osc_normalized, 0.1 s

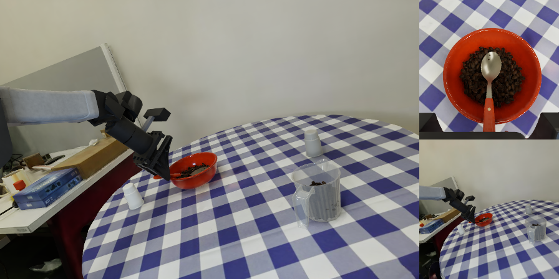R 555 103 74, 50 -15 -85, -27 -96 0, 42. Camera 140 -404 339, 76 57 -31, 49 -82 -30

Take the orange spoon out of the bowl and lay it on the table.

[-0.001, -0.002, -0.008, 0.000, 0.000, 0.000, -0.15]
